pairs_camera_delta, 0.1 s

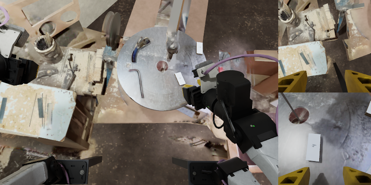R 174 -24 624, -29 -42 86, 92 -36 14, 41. L -311 -71 528, 11 -12 99, 95 30 -7, 48. Camera 627, 1 -27 -96

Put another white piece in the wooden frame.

R: position x=-9 y=-14 z=-16 rotation rx=+4.5 ry=-0.2 rz=+3.5 grip=+1 | L: position x=+3 y=+3 z=-2 rotation rx=+0.2 ry=+0.8 rz=+0.7 grip=+1
